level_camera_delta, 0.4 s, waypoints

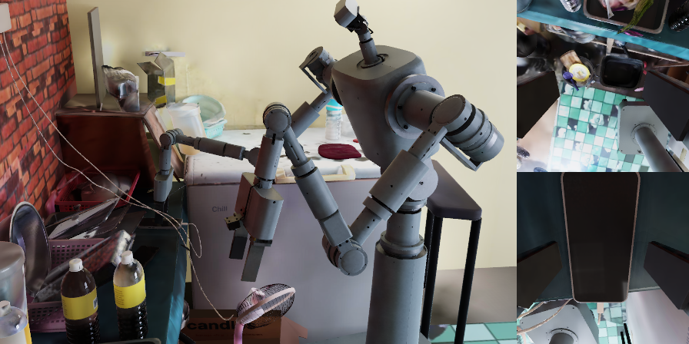R -372 890 1959, -12 99 1, 4 -1 100, 88. L -32 572 1016, -22 97 -8, -29 1 96, 88. Base. Head -29 49. Camera 930, 0 34 94, 100 0 0

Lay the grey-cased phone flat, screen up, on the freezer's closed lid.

R497503498500500500500 L500500500500500500499 B500500500 E500500
